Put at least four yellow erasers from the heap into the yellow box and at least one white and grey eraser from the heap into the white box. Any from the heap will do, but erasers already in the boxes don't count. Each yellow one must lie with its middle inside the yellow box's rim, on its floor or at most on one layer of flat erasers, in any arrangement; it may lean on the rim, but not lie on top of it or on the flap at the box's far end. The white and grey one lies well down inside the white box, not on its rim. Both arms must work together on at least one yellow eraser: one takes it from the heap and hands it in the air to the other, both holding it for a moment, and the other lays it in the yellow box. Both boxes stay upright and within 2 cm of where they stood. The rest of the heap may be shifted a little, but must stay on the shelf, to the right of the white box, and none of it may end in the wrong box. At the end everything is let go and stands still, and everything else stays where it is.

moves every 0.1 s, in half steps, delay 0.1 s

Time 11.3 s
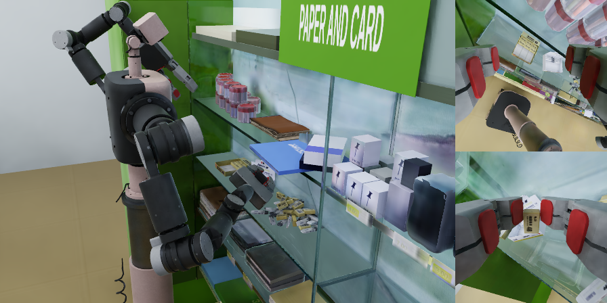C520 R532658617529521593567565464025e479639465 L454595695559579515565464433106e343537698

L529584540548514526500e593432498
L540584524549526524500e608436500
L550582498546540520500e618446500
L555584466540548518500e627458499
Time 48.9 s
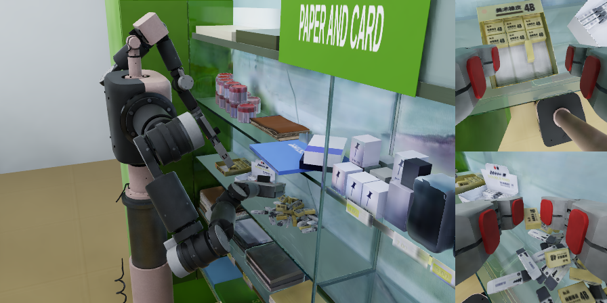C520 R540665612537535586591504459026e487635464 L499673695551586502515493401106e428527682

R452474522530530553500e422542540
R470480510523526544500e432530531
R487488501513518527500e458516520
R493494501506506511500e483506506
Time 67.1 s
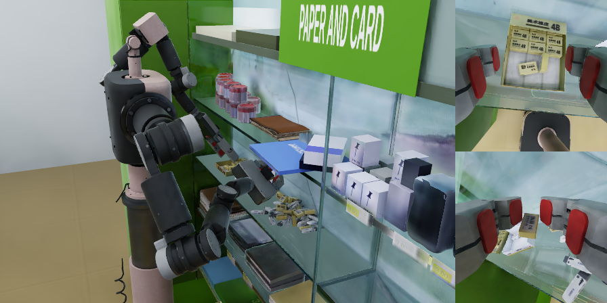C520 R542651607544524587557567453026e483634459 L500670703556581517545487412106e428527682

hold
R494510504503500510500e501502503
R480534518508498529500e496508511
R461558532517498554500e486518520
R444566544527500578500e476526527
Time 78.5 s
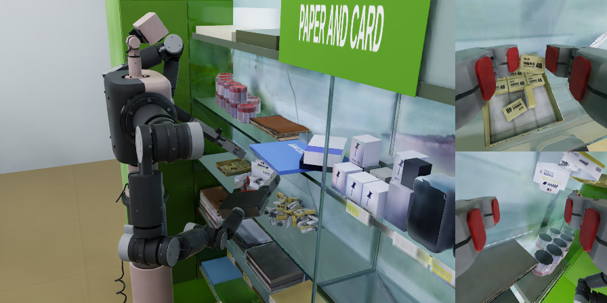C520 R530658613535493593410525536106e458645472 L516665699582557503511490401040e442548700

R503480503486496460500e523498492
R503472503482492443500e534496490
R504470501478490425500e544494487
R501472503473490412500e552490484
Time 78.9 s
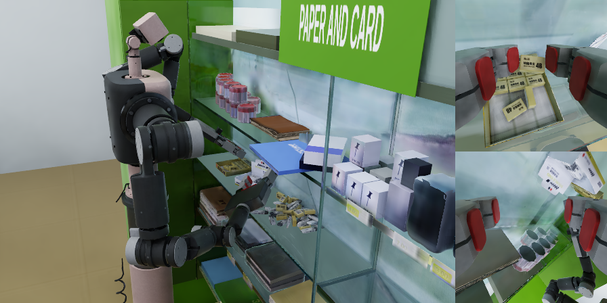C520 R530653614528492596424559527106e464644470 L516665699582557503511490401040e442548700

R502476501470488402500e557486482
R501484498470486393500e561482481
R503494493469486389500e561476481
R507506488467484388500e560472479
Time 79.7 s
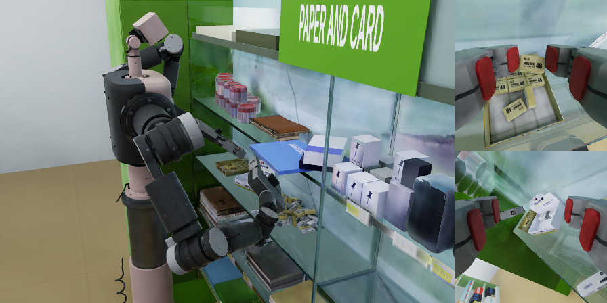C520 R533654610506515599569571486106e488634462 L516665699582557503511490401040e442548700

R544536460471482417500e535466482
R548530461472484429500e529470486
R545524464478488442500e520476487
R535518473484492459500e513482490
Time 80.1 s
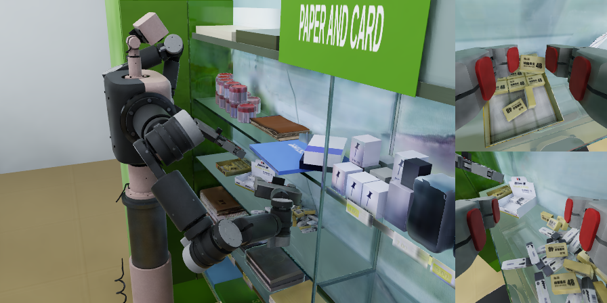C520 R541661602506531595597521487106e495628459 L516665699582557503511490401040e442548700

R519510484491494479500e509490495
R507504492497498492500e503496499
hold
hold
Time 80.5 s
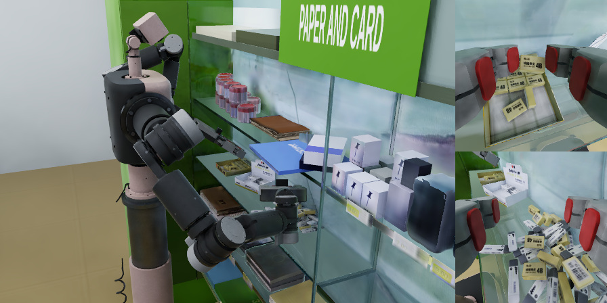C520 R546663598509537593600500490106e496626457 L516665699582557503511490401040e442548700

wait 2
R500510500501500498460 L503504499497496501500
R501518498499502497460 L504510500495492502500
R501522498499504497484 L506510502495490502500
R500522500499502497490 L506510500495492502500
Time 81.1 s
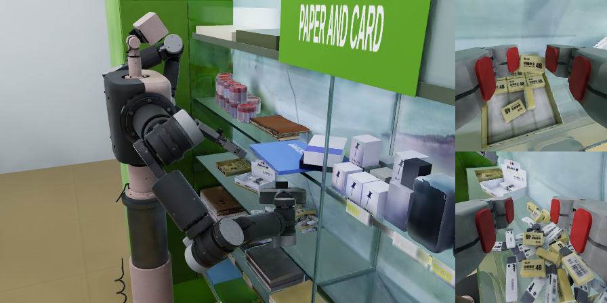C520 R546666598511537592599498489051e495627457 L516666699582557505515488402040e442548699

R500524500498502499511 L507512499493492501500e499506508
R501522498501504498500 L506512500493492501500e501506509
R501522498 L504512500495492502500
R498524499498502499500 L504510501495490502500
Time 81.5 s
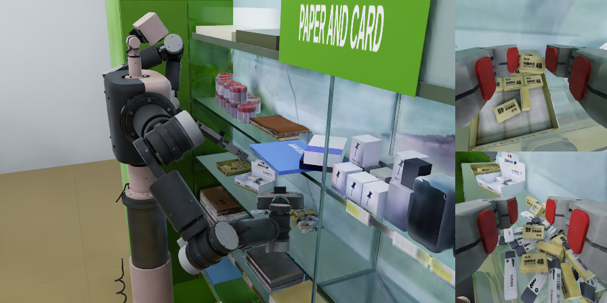C520 R546671597514537592599497487051e492629458 L518669699581559507521483404040e443549699

R501522503 L504510500495494502500
R499522502 L504512500497496501500
R499518502 L503512499497496501500
R501514503 L501512498497496501500
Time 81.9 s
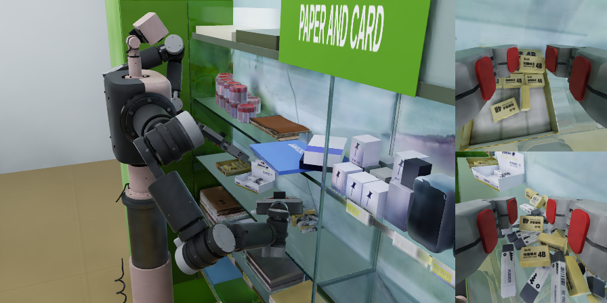C520 R547675597515538591599495486051e491631459 L518671700579560509526481405040e444550699

R502512501 L502512501
R499508502 L500512500
R499506502 L498512499
R502504501 L500512500
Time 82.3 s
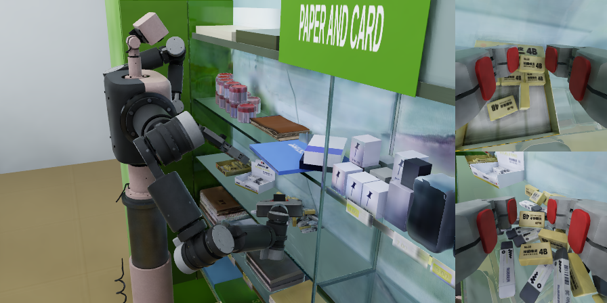C520 R547678598515538591599496486052e490632460 L518674699579561510528480406040e445552699

R500504500500500500490 L500506500500500500520
R499502502500500500490 L500502500500500500520
R500500500500500500506 L500500500
hold
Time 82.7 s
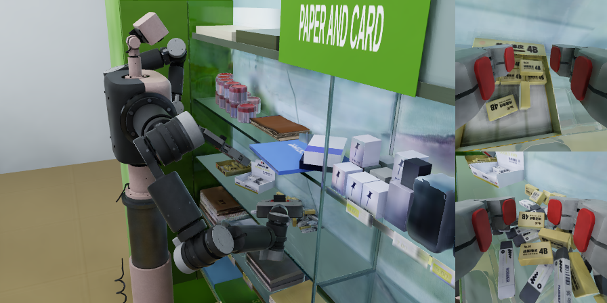C520 R547678598515537592599496486041e490633461 L519675699579560510528480406059e446554699

L500498500
hold
R500488500 L500490500
R500478500 L500482500
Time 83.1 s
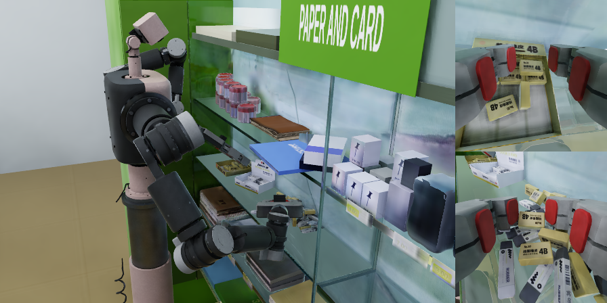C520 R547678598515538592599496486040e490632461 L519675699579560510527480406056e445553699

R499476497503500499500 L497478501503502499510
R499476497 L496478500505504498508
R499476497504500500500 L494482500507506499517
R501474498 L492482499509506499519
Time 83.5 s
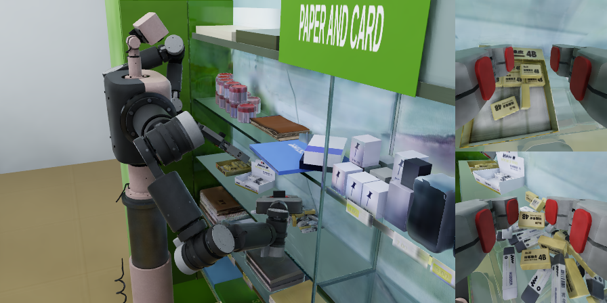C520 R546674598515536592599496486040e490631459 L518671699579560510526481405062e444550698

R501474498504500500500 L492482499512508498531
R501476498505500498500 L492482499512508496526
R500486500 L494490498507504499508
hold
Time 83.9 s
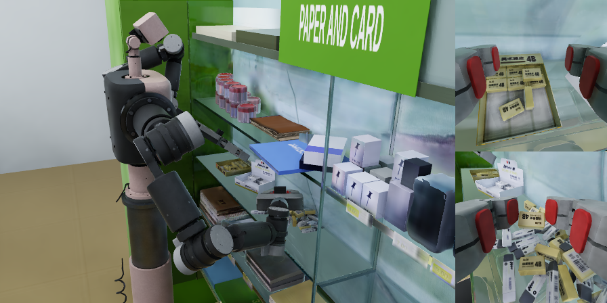C520 R547668597515533593599495486040e490631458 L516667699581557511520489403106e444549696

hold
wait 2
R501500503e499502502
R500502511500500496500e502502505
R500504522498500488500e508500507
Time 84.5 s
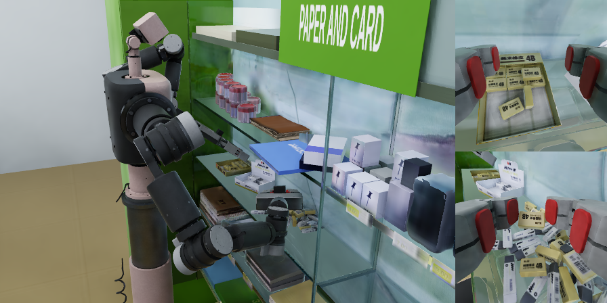C520 R547667598515533593599495486040e489631458 L516667699581557511520490403106e444549695

R503506529496498483500e512500513
R502506538494496478500e517502517
R501502546493498474500e520500521
R499500551493498469500e521500523
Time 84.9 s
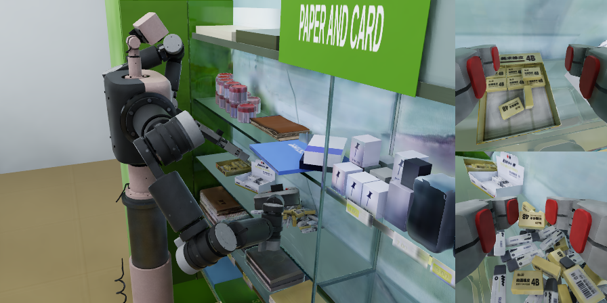C520 R548669605519534592597480487040e492631461 L516667699581557511520490403106e444549695

R493498555493496465500e523500529
R490490558491496462500e524498531
R487484559492496460500e528498533
R486476557494494455500e525496534
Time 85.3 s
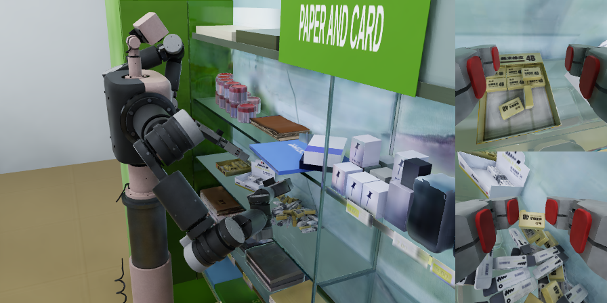C520 R547669616527533590588453491040e497631467 L516667699581557511520490403106e444549695

R480472555494494455500e525496536
R476470549494496455500e526494538
R470466544494498455500e526492538
R468460537495498453500e526492538
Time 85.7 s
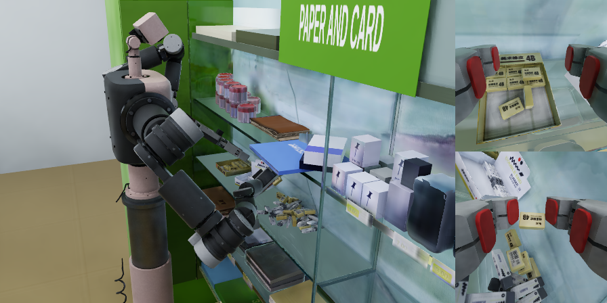C520 R543662627535526590566425496040e503629475 L516667699581557511520490403106e444549695

R464456531498496456500e524490538
R465454523498498456500e522488537
R464454514498500456500e522488537
R463454507499500461500e519488533
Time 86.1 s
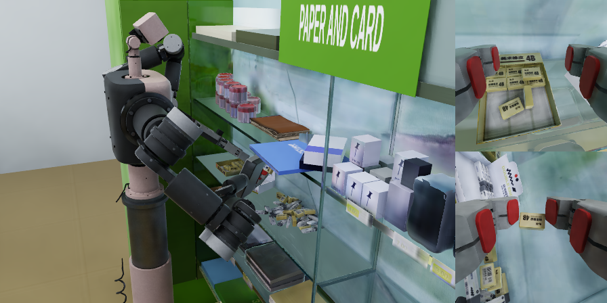C520 R537654632541517589540408499040e508628482 L516667699581557511520490403106e444549695

R468456500498500462500e518488531
R472458495499500465500e516488530
R474464490499502470500e513488527
R477468488498502473500e511490526
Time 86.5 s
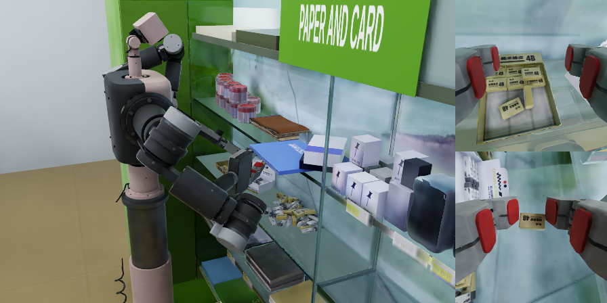C520 R530644632546505589509400501040e512625489 L516667699581557511520490403106e444549695

R481472488499502476500e511490522
R486474488499502480500e508492518
R487480488500502485500e506494513
R493484491500502489500e504496510
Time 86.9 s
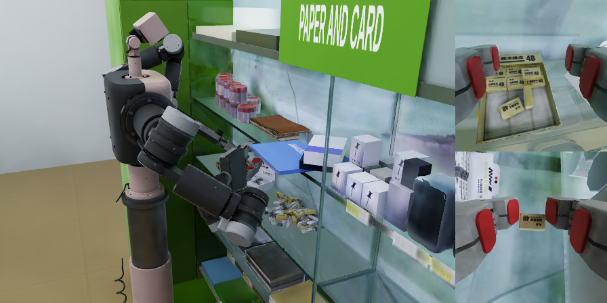C520 R527638629548498588492400502040e514623493 L516667699581557511520490403106e444549695

R495492496500500494500e504496506
R496496500e501498503
R497496501
hold
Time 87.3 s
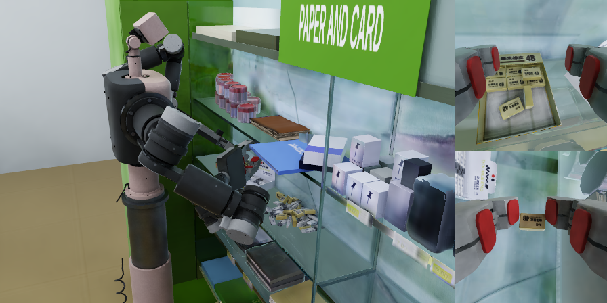C520 R526637628548496588488401502040e514622495 L516667699581557511520490403106e444549695

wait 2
R502502501500500496500e499500502
R510514497497502486500e500500504
R517526494491502475500e501498507
R522536494487500462500e504496506
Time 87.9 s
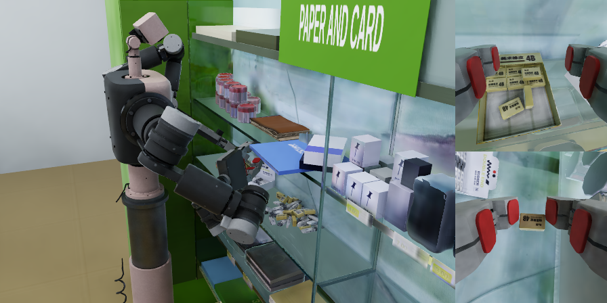C520 R527639627548494587480402504040e514622495 L516667699581557511520490403106e444549695

R523540490487498452500e504496510
R520542487485496445500e503496514
R514544486483494439500e503496514
R503544486484490438500e503498514
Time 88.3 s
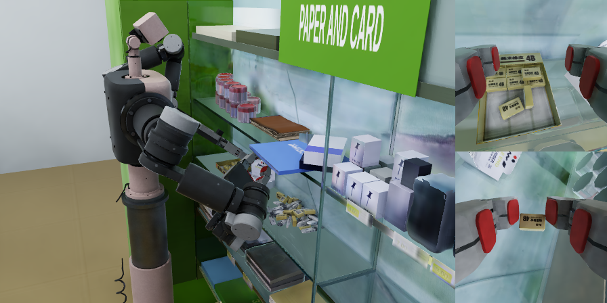C520 R532648625543486589445418514040e515621497 L516667699581557511520490403106e444549695

R495544485482484437500e504496512
R489544485481482439500e506494511
R486544481484482444500e504496512
R482544480485480451500e502498512
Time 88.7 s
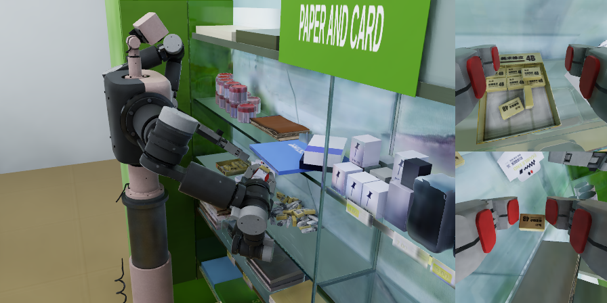C520 R531657621524482595413453513040e516621500 L516667699581557511520490403106e444549695

R483538483488482459500e501498507
R488528487490486470500e500500504
R492516493494492483500e503496503
R499504497499498493500e501500503
